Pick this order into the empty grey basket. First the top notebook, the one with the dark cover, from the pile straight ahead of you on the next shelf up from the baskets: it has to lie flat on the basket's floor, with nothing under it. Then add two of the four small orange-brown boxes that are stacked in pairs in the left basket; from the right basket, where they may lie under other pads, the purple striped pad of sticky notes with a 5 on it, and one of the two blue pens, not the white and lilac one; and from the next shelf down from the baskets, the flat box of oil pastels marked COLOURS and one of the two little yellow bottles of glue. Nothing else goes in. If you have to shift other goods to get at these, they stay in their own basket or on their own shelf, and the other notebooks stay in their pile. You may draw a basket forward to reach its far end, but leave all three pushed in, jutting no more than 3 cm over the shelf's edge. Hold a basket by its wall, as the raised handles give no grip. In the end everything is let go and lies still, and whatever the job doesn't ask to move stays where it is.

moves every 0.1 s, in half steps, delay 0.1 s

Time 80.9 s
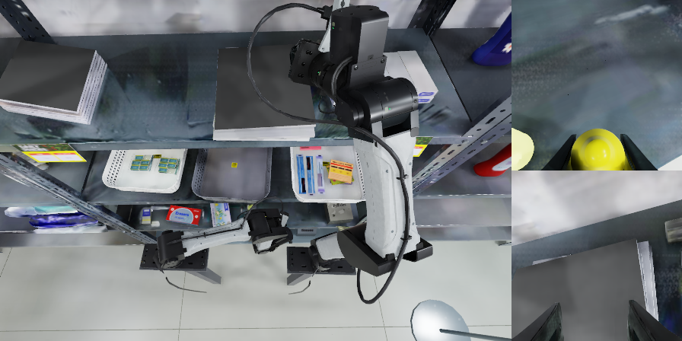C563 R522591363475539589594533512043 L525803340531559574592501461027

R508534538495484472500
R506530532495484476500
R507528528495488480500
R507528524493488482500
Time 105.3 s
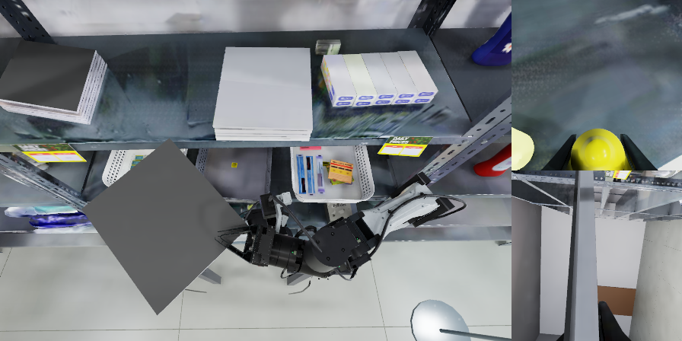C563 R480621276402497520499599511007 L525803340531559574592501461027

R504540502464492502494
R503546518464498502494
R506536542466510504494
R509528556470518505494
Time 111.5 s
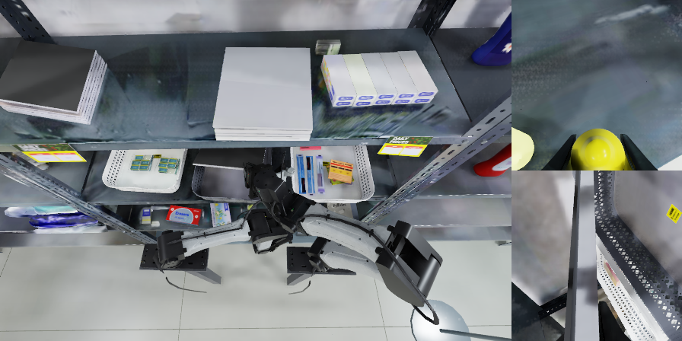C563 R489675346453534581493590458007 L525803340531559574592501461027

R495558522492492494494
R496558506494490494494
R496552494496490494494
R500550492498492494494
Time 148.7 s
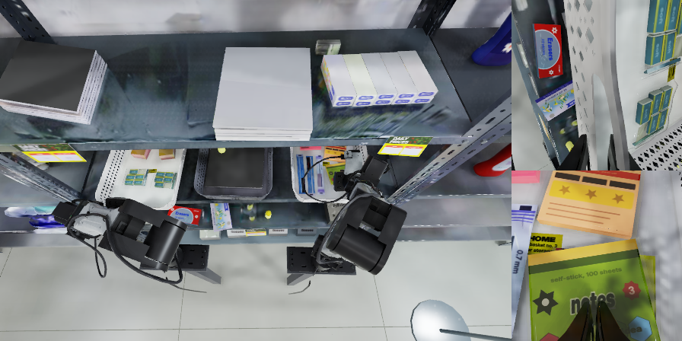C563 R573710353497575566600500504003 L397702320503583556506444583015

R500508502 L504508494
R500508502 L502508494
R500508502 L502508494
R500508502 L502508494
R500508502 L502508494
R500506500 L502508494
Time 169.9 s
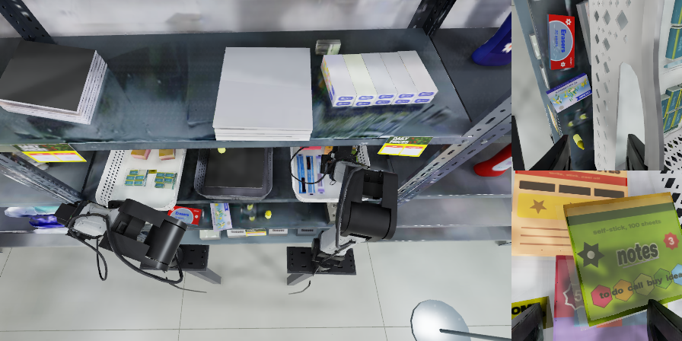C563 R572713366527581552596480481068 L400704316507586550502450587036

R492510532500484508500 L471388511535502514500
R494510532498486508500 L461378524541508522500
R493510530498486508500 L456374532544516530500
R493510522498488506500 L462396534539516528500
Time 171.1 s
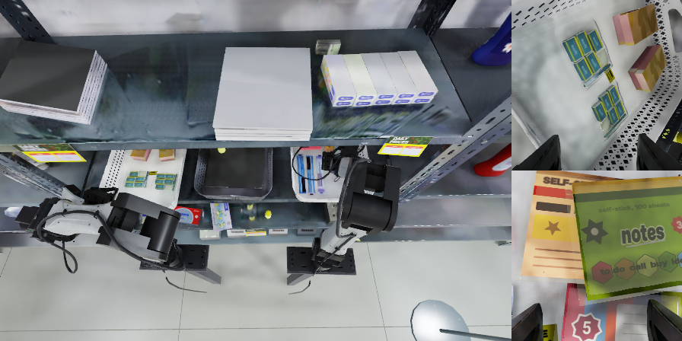C563 R572713370516581557599489488068 L389682323503570572541434563050

R502448492533508514513 L488468585546540530507
R510442494538510508513 L498472582543540528505
R513442487540512504515 L506476582541540528507
R517444485538512502510 L512476582541540528505
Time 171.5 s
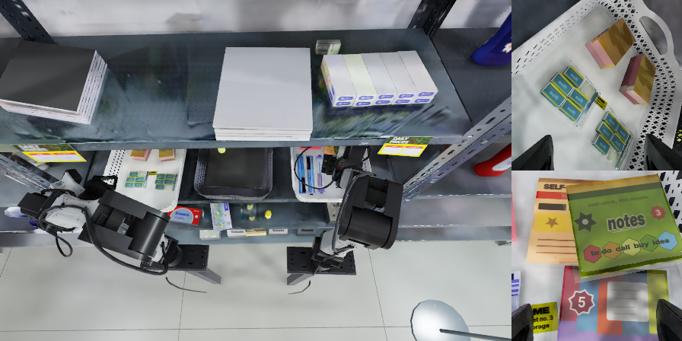C563 R573710366515574566599495483083 L384683333504561580565438544059

R513450487532512502510 L524486579539540526508
R512454493528510503505 L534494576537542526506
R508462502522506503500 L546506576533542526500
R506468506516504503500 L552514576531542526500
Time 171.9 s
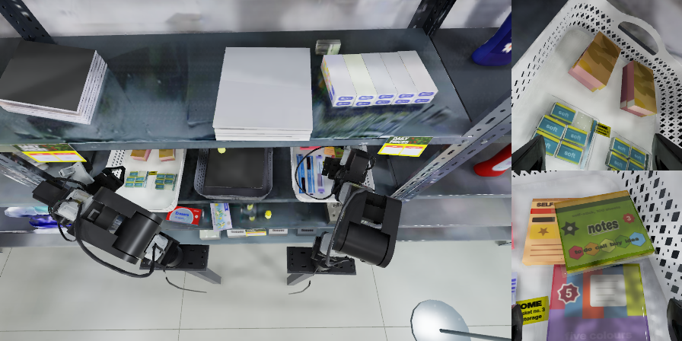C563 R574706363519565574597496478094 L384686343506553585581448527068

R502470508512502503500 L563520569523538525500
R502470510512502503500 L569524563515536523500
R504470510512502503500 L556514547511528517500
R504470510512502503500 L556512545503522520500
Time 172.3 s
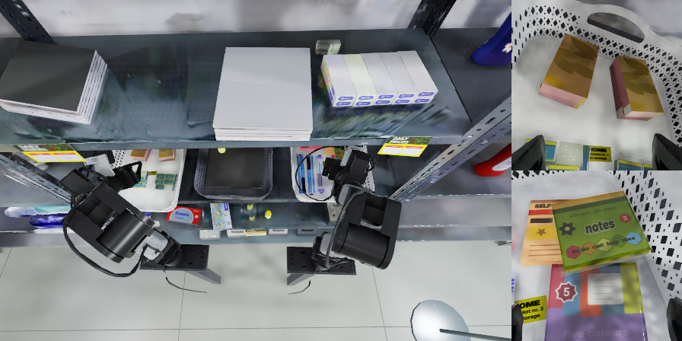C563 R575706362520564574597497477094 L392693354513548587594465505068

R502470510512500503500 L562512549499520526500
R502470510512500503500 L556508543499518524500
R502470510512500503500 L548504540495512524500
R502470510512500503500 L542498540495508524500
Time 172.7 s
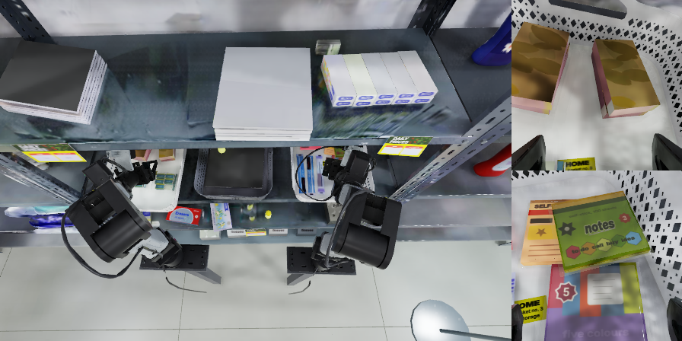C563 R575706362520564574597497477094 L402699360514554583598478499068

R502470510512502503500 L540494542495508522500
R502476510510500504500 L524484533501506516500
R500480508508500502500 L518480531503504512500
R500480508508500502500 L520478533502506510500
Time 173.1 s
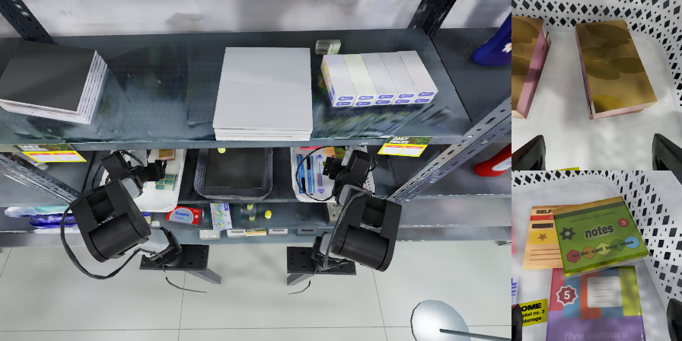C563 R575705362520563576597498477094 L407703363508563577599490498068

R500480508508500502500 L524478537502508508500
R502480508508500502500 L520476537502506508500
R500480508508500502500 L516470539506506506500
R500480508508500502500 L514470541506506504500
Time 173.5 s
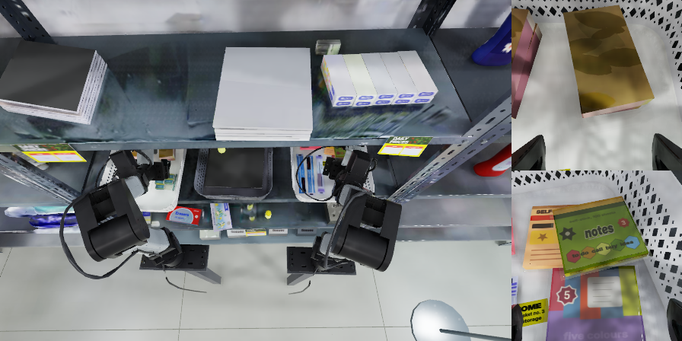C563 R575705362519563576597498477094 L409705364504568573600497497068

R502480508508500502500 L514474541506506502500
R502480508508500502500 L516476543504506500500
R502480508508500502500 L516474539506506498500
R500480508508500502500 L514468537510506496500
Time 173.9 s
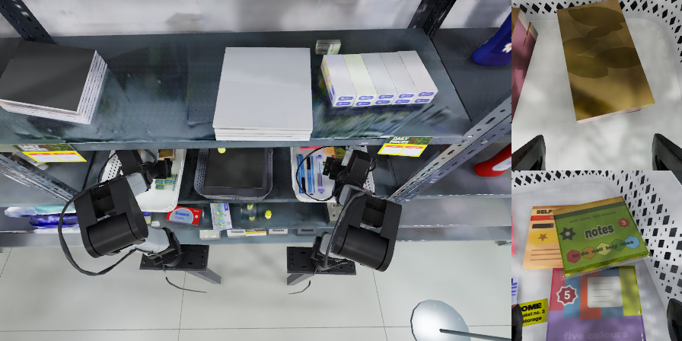C563 R575705362519563576597498477094 L410707365501571570600502497068

R502480508508500502500 L512466535512506493500
R500482508506502502500 L514466535512508493500
R502484508506502500500 L516466535514508491500
R502484508506502500500 L516466535514508491500
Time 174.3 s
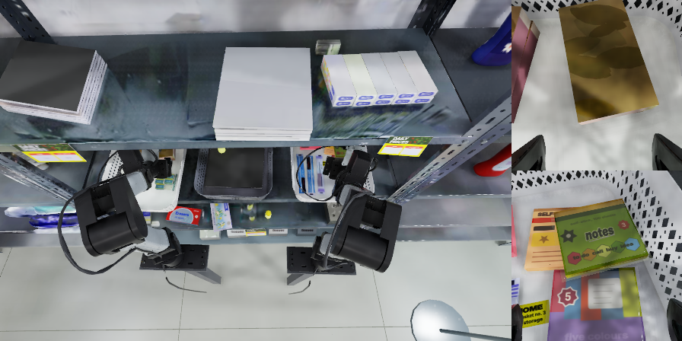C563 R575704363519562576597499477094 L410707365499572570600503498068

R500484508 L516466533514510491500
R500484508 L516466535514510491500
R500484508 L516466535514510491500
R502484506 L516466535514510491500
R502484506 L516464535514510491500
R500486508 L516464535514510491500
R500486508 L519470527512510491500
R500486506 L521476523510508492500
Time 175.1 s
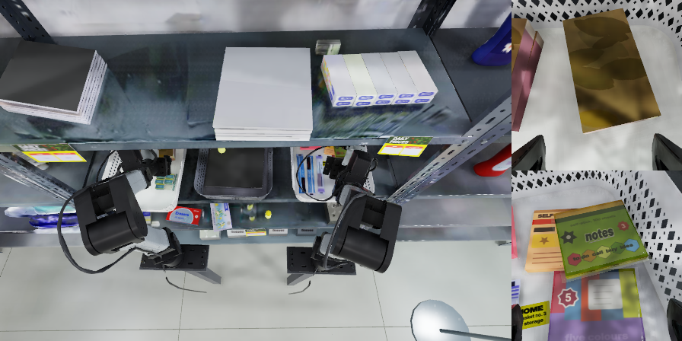C563 R575704363519562576597499476094 L409706367499571570600504498068

R500488506 L521478521510508492500
R500488506 L519476521510508492500
R500488506 L517478521510508492500
R500486506 L515476521510508492500
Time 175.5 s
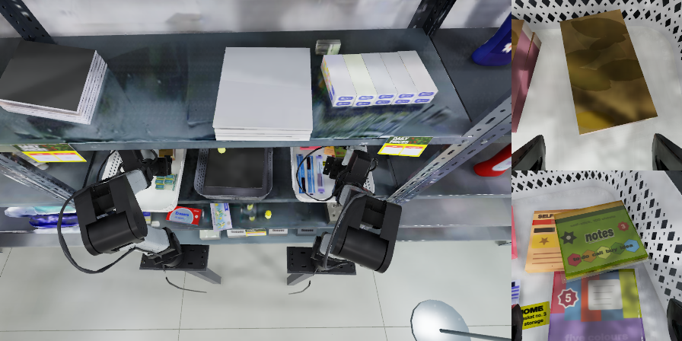C563 R575704363519561577597499476094 L410706367499571570600503498068

R500488506 L515478521510508492500
R500488506 L517476521510508492500
R500490506 L517478521510508492500
R502490506 L515476521510508492500
R502490504 L517478521510508492500
R500490506 L517478521510508492500
R500490506 L517478521510508492500
R500490506 L517478521510508492500
R500498502498500502500 L520488531510504492510
R500506500492500502500 L522502539510502494510
R500514498486500505500 L514518541506498494500
R502514502484498505500 L504530540502496494500
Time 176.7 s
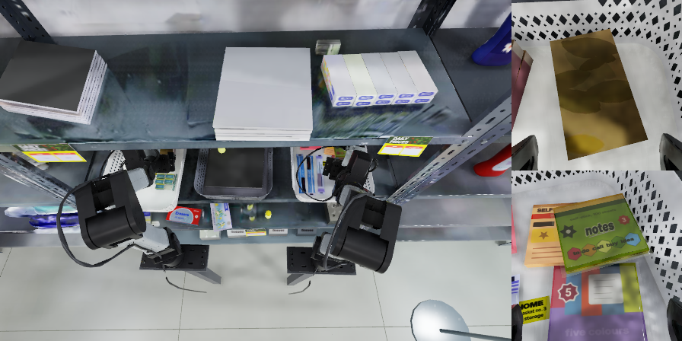C563 R575705361518564574597500476094 L412706371502568573600502496078

R504510510484498503500 L496528538
R506514510484498503500 L494524534
R506516508484498501500 L497522528
R504518506482498501500 L497520524
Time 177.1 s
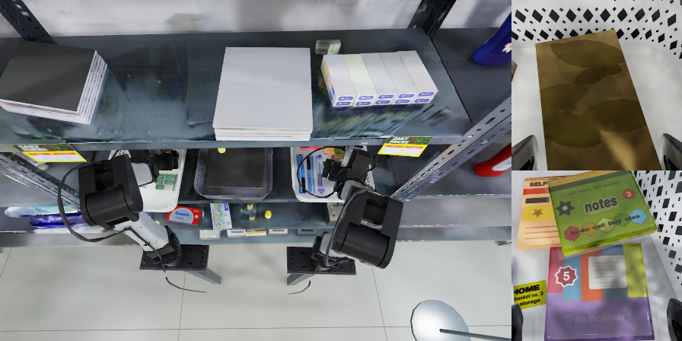C563 R574709360516572567597501476094 L412712376502568573600500498078

R506516510488498501500 L499512516
R509514516492498498500 L498502510
R509512516 L502500504
R509510518 L502500504
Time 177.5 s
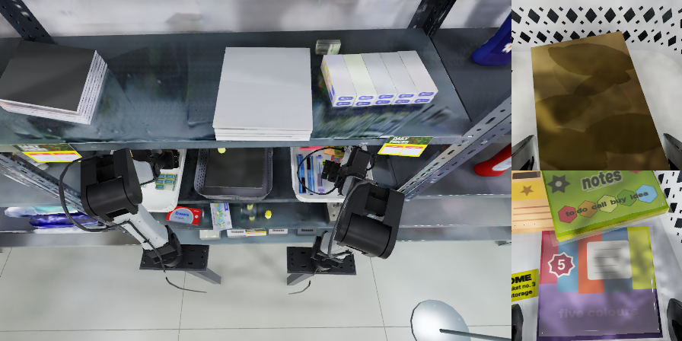C563 R574713359513578562597502476094 L411713378502568574600500498078

R509508520 L502502504
R509510520 L502500504
R507512516 L502500504
R504510510
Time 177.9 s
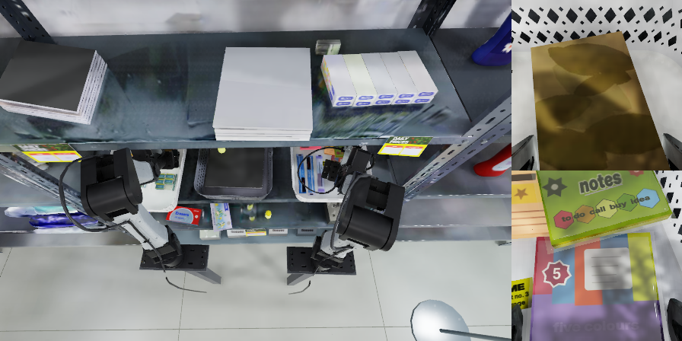C563 R575714361514576563597501477094 L411713378501568574600500498078

R502510506 L502500504
R502510504 L502500504
R502510504
R500510504496500500460 L500502502500500500460
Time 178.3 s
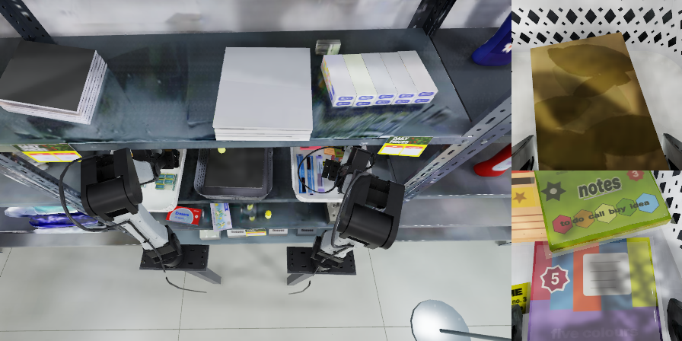C563 R575714362515576563597500477094 L412713379501568574600500498078

R500510504496500500460 L500502502500500500460
R500510500496500500460 L500502500500500500460
R500510500496500500460 L502500500500500500460
R498510500496498502460 L502500498500500500460
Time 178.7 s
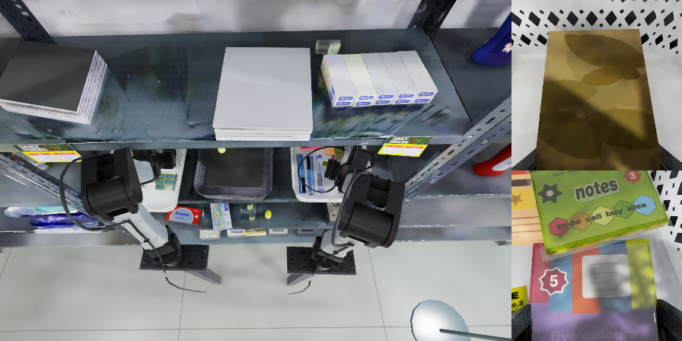C563 R576714362515576563597500476077 L411713379501568574600500499052

R498510500 L502500498500500500460
R498510500
R498510500
R498510500
R498510498
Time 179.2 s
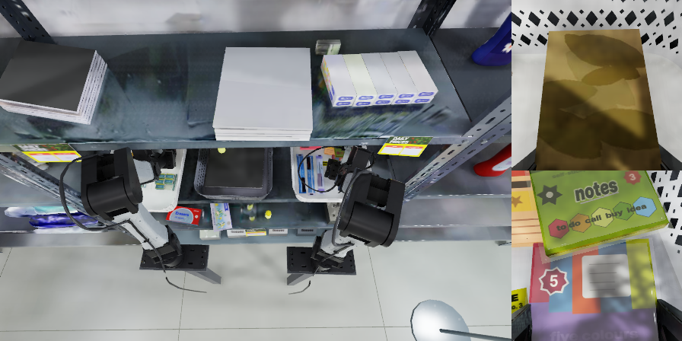C563 R576714362515576563597500476077 L411713379501568574600500499052

R496508496
R496508496
R496508496
R496508496
R496508494
R493504486
R491502476
R488498467
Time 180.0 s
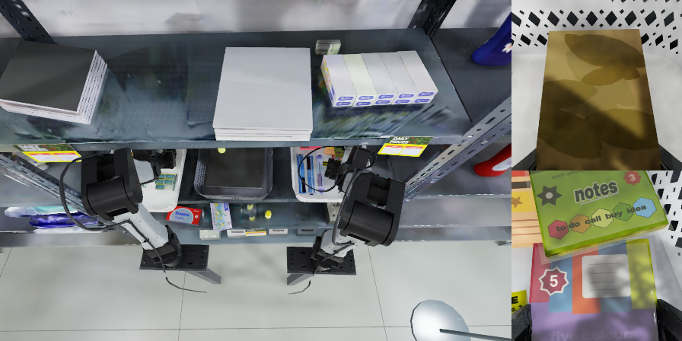C563 R576714363515576563597500477077 L412713379501568574600500499052

R486494459
R490472460504500498490
R492452468510500498490
R481430483520502491490
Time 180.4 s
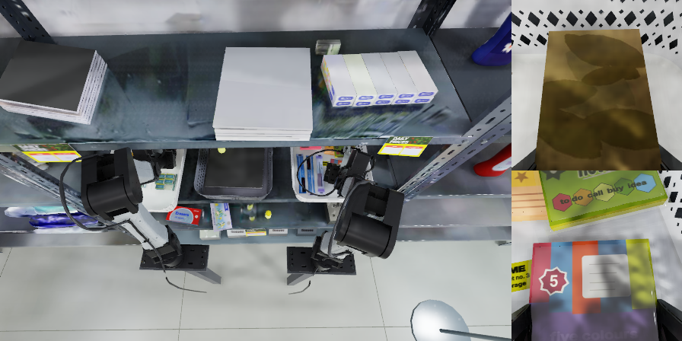C563 R574714358514578561597500477077 L412713379501567574600500499052

R470416497527502487490
R444410501529504485490
R432408501529508485490
R424404498531510486490
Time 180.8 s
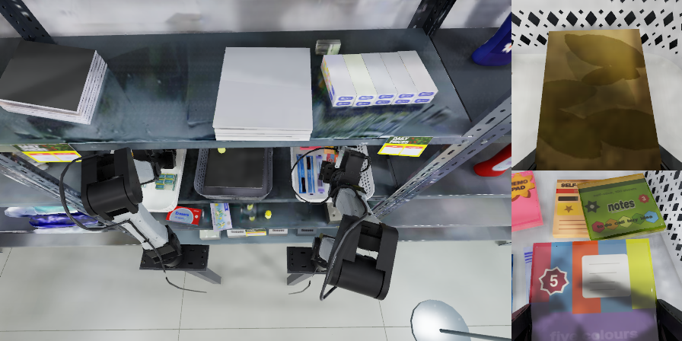C563 R565701357516568571598497481077 L412713379501567574600500499052

R426404494531514488490
R435420489528516491490
R446430493526518495490
R452430498526520497490
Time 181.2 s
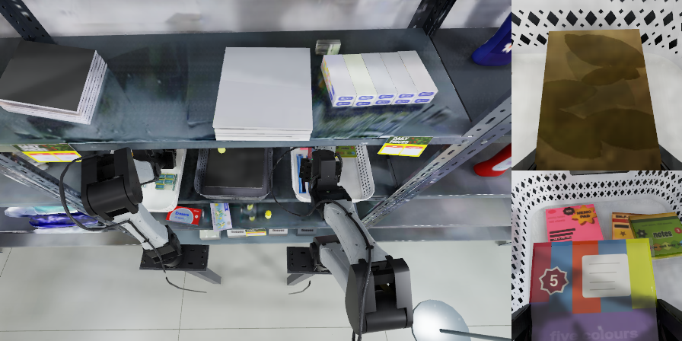C563 R548690355516559579599492485077 L412713379501567574600500499052

R476436503524520499490
R472438505522518501490
R458448502520514503490
R434450501520508503490
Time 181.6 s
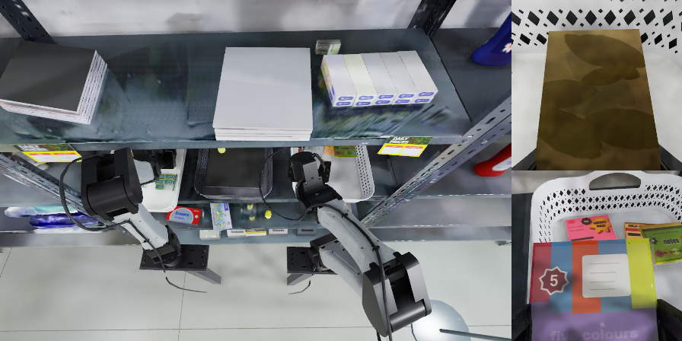C563 R539686355519554582598490484077 L412713379501567574600500499052

R460458502516510503490
R462462504516512505490
R450462504514510505490
R428464504514506505490
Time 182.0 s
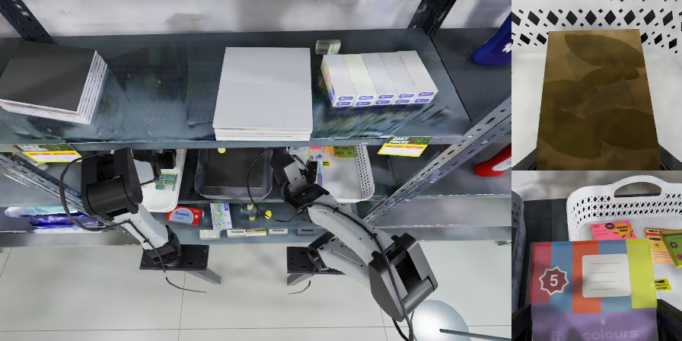C563 R530684354518552583598490485077 L412713379501567574600500499052

R454464504514510507490
R454466506512510509490
R444470507512510509490
R424474508510506509490
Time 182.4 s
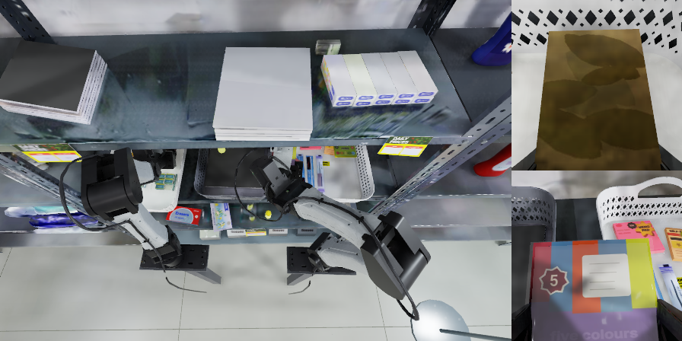C563 R517683354516552584599490487077 L412713379501567574600500499052

R450474506510506509490
R450478510508508510490
R441482513506506510490
R421490514504504510490
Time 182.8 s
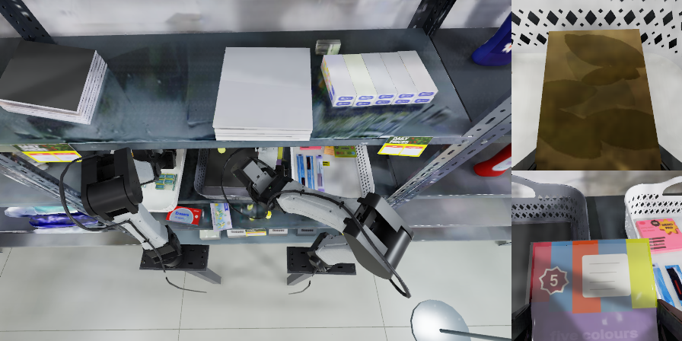C563 R507684354514553584599491489077 L412713379501567574600500499052

R446486511504506510490
R453496518501508512490
R451508526495508514490
R439524531487504515490
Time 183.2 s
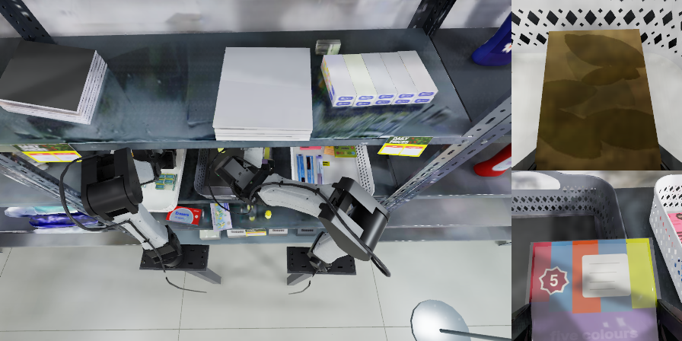C563 R497687356514556581599492489077 L412713379501567574600500499052

R454542532481504515490
R468552538477504517490
R484544535481506515490
R489542531485504515490
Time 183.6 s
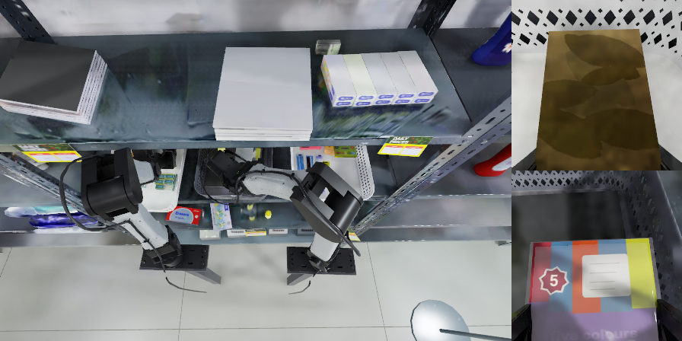C563 R490697360512567573599493489077 L412713379501567574600500499052

R489536527491502514490
R493522524495502510490
R497520520496502506490
R495516520498502506490
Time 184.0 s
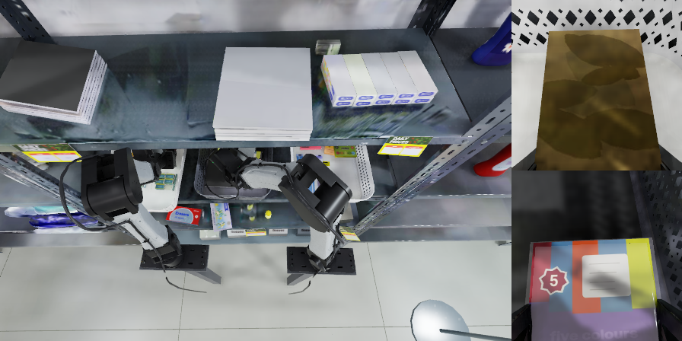C563 R490706363510574567599496489077 L412713379501567574600500499052

R495514520498502506490
R497510518
R495504520
R495500520502500504490
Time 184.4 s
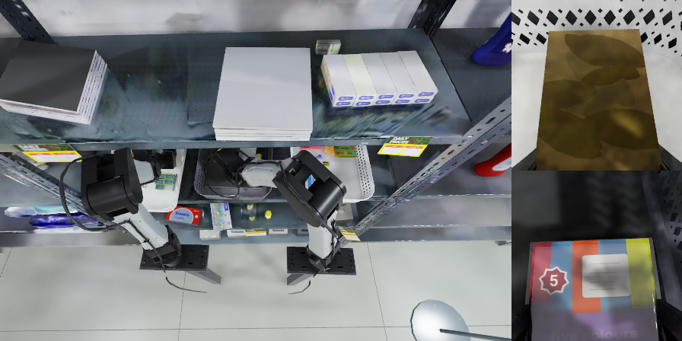C563 R490710364509576564599498488077 L412713379501568574600500499052

R497502518
R497502518
R497502518502502502490
R499500516
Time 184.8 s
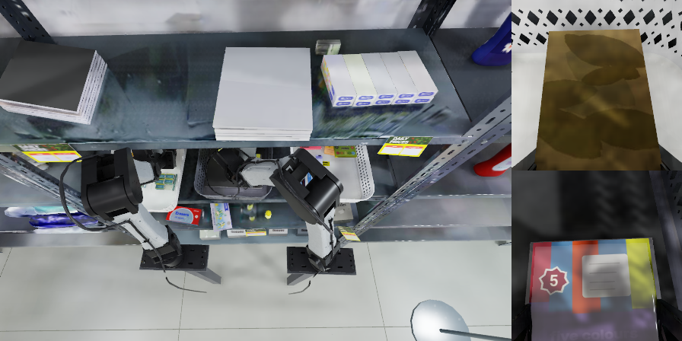C563 R490713365509577564599499488077 L412713379501568574600500499052

R501500514
R500500510
R502500508
R502500508
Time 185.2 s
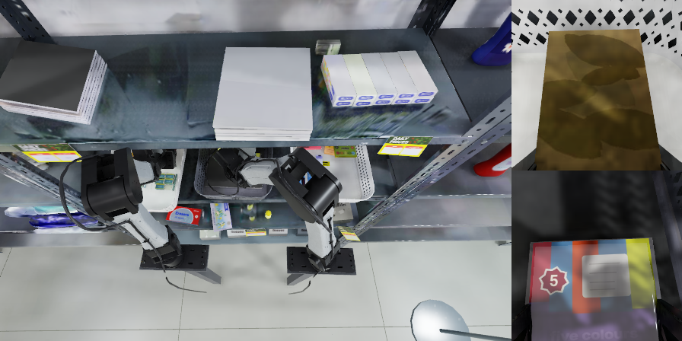C563 R489713366508577564599499488077 L412713379501568574600500499052

R502500508
R502500508
R502500508
R502500506
R502500504
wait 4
R502500500502500500515
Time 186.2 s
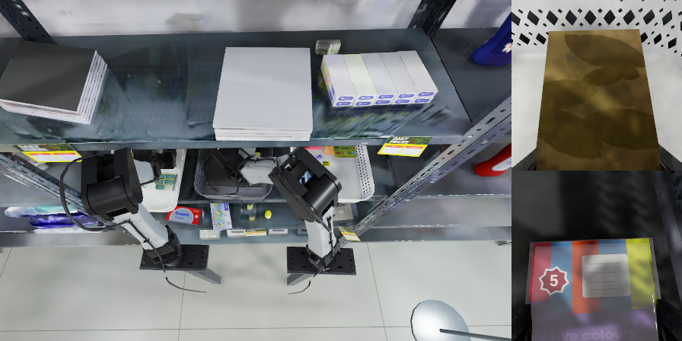C563 R489713367509577564599499488077 L412713379501568574600500499052

R502500500502500500515
R502500500500500500513
hold
hold
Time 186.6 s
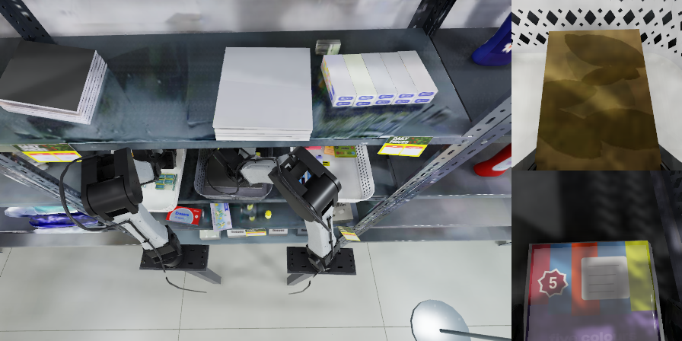C563 R489713367509576564599499488091 L412713379501568574600500499052

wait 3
R499478486
R497458474502500500500
R492434462
R488414459508500504500
R478398457515500511500
R476392455519502515500
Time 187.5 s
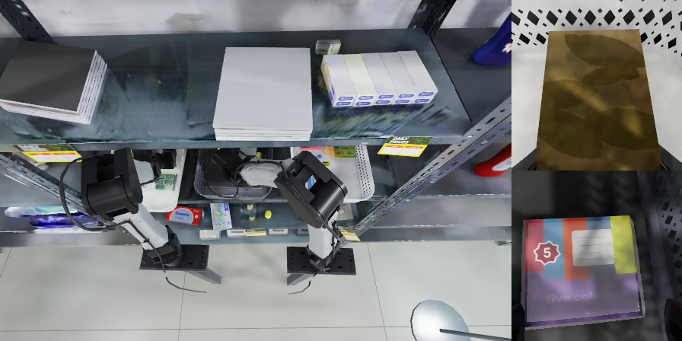C563 R491710361512579560599493489091 L412713379501568574600500499052

R478406463519502515500
R484416457519502515500
R489420446517502513500
R491418434517500513500
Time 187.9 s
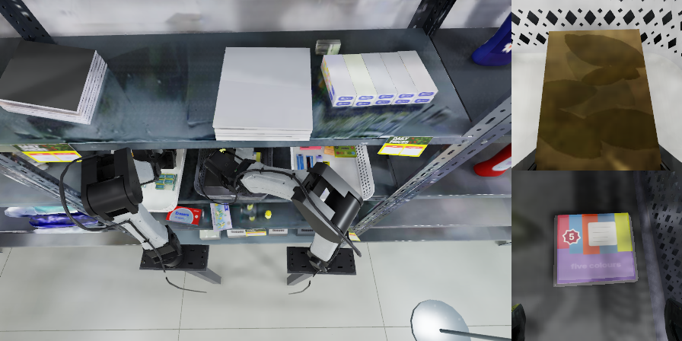C563 R488698352507577564600497492091 L412713379501568574600500499052

R496438454515504511500
R500448450513502513500
R503454438513500511500
R500444422513498513500
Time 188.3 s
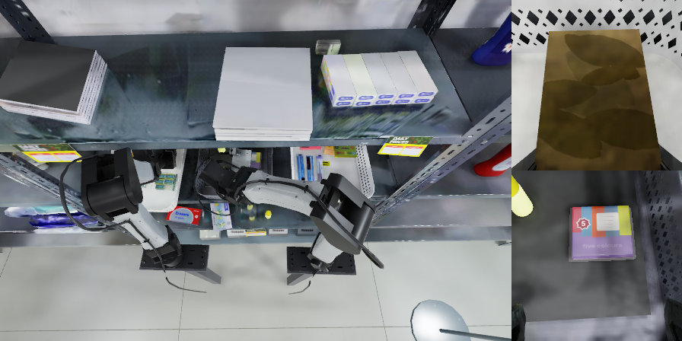C563 R486690343503575567600500495091 L412713379501568574600500499052

R501452446513502515500
R503466446515502515500
R509478433515498513500
R508482416513494513500
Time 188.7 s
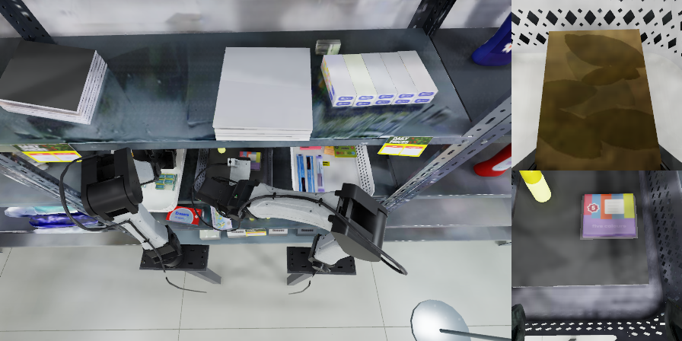C563 R485686332498572569600503500091 L412713379501568574600500499052

R507478446513500513500
R510496453513500513500 L500486496
R511518447513498511500 L500472492
R511530433513494511500 L498458492504500500490
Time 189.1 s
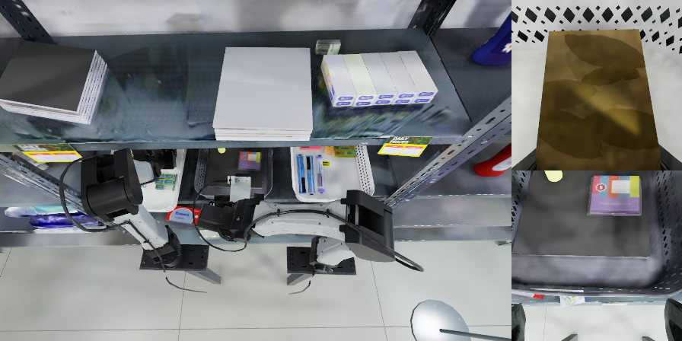C563 R484686323493570571600505505091 L412713378501568573600500498052

R506512458511498513500 L494460502508500502490
R507522472511500515500 L488452501512500503490
R505540476513498513500 L482448493512498503490
R510560467512492507500 L475436489514498503490
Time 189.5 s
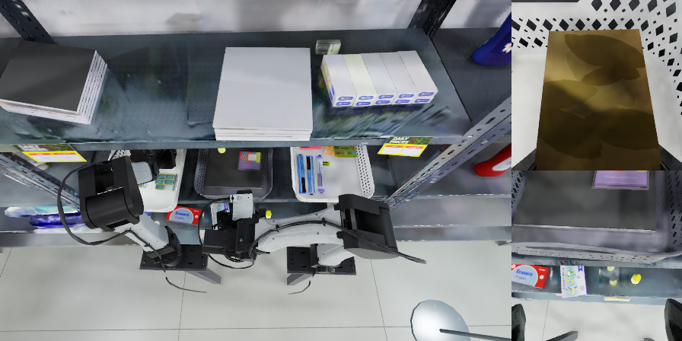C563 R485693313487568572599507511091 L413708376503568573600498497052

R511544479510496504500 L478450495512498503490
R514548491510496502505 L483444489516498503490
R508556500510496505505 L489434479518498503490
R514572499512492499500 L489418473524496503490
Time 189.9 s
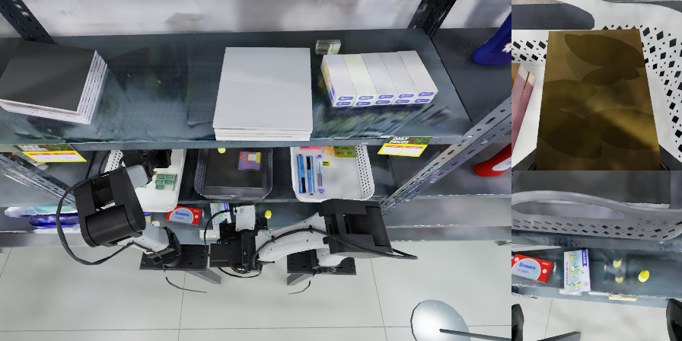C563 R485702310483566573598509515093 L412702374503565576600498498052

R520572503512492493500 L505414472528496503490
R518568505512492491500 L522424467526496501490
R516564507512492491500 L534434462526496499490
R516566509510492492500 L548446466524496499490
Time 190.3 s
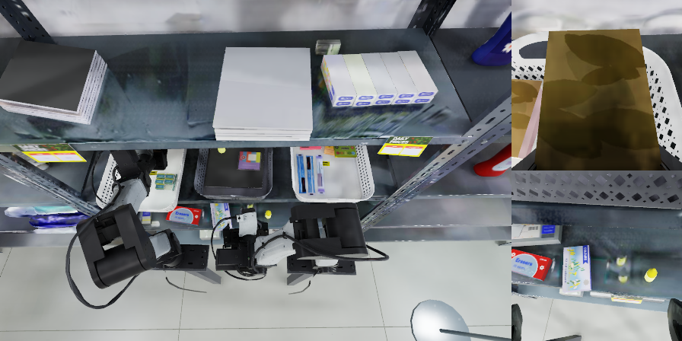C563 R485716310479564574598511518095 L413689368501554584600500499052

R518566509509494490500 L561458469520496499490
R518568509509494490500 L563468471516492499490
R518542509508498492500 L531478482510488500490
R519542513508498492500 L527484485506486500490
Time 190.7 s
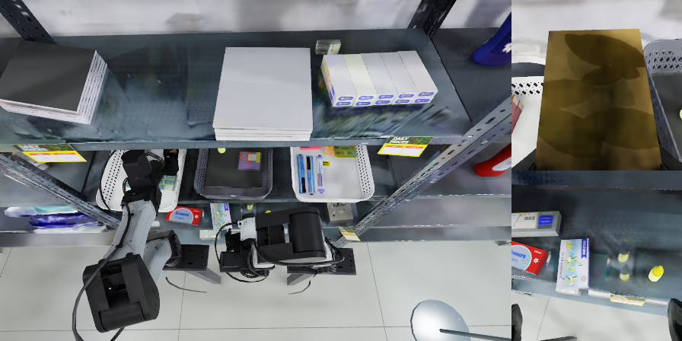C563 R486730310477563574597508523095 L427680362506542591600500493052

R507550516506498496500 L535490484502486500490
R511570517506498492500 L555490479504490500490
R515548511505498490500 L525488489506486500490
R501546512504498494500 L522492491502482500490
